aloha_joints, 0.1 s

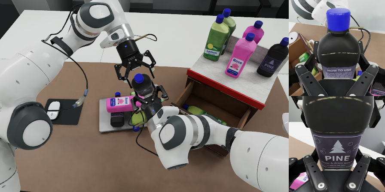R joints 12 -4 33 -131 -142 137 137, 513 45 299, 92 39 -1, 38 -88 28, 72. L joints -4 34 -31 -57 -32 65 127, 479 44 356, -65 -46 -61, -36 89 -28, 88. Camera -4 -7 924, 60 6 -80, 8 -100 -1
[-0.070, 0.586, -0.535, -0.994, -0.565, 1.139, 2.223, 1.00, 0.216, -0.077, 0.585, -2.283, -2.482, 2.383, 2.394, 0.82]

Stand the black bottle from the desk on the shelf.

[-0.103, 0.688, -0.534, -0.832, -0.542, 1.070, 2.182, 1.00, 0.215, -0.111, 0.580, -2.298, -2.514, 2.392, 2.430, 0.60]
